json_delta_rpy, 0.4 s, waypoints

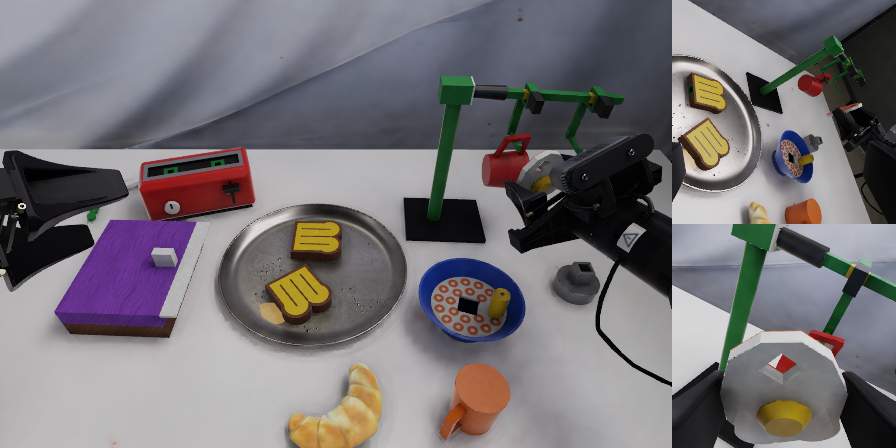R 432 -240 175, 94 27 -22, 32 -90 29, 60. L 293 198 254, 66 -67 -33, -26 -62 75, 99. Camera 17 -5 497, 73 0 -68, -1 -100 -1

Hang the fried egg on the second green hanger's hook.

{"right": {"position": {"x": 65.0, "y": -84.3, "z": -45.9}, "rotation": {"roll": 18.3, "pitch": 13.0, "yaw": -21.6}, "grip": 0.20}, "left": {"position": {"x": -8.9, "y": 36.5, "z": -12.9}, "rotation": {"roll": 27.4, "pitch": -20.9, "yaw": -5.4}, "grip": 1.00}}
